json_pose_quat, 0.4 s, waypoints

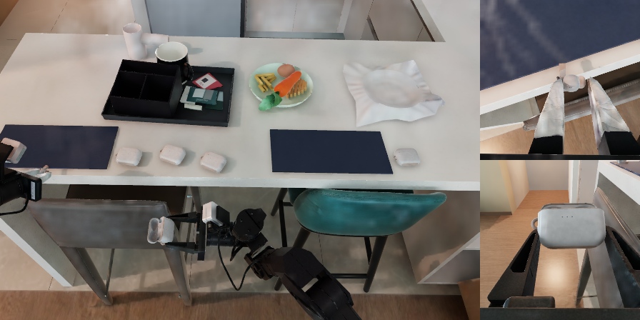R 367 176 0, -8 99 10, 100 8 0, 59. L 480 501 36, 80 -20 -56, -24 -97 -1, 23. Camera 5 15 751, 61 2 -79, 6 -100 2
{"right": {"position": [0.367, 0.176, 0.000], "rotation": [0.544, -0.455, -0.495, -0.502], "gripper": 0.059}, "left": {"position": [0.480, 0.501, 0.036], "rotation": [0.053, 0.877, -0.111, 0.464], "gripper": 0.023}}

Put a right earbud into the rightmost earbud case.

{"right": {"position": [0.368, 0.176, 0.004], "rotation": [0.544, -0.454, -0.494, -0.504], "gripper": 0.019}, "left": {"position": [0.430, 0.413, 0.058], "rotation": [0.127, 0.867, -0.319, 0.360], "gripper": 0.000}}
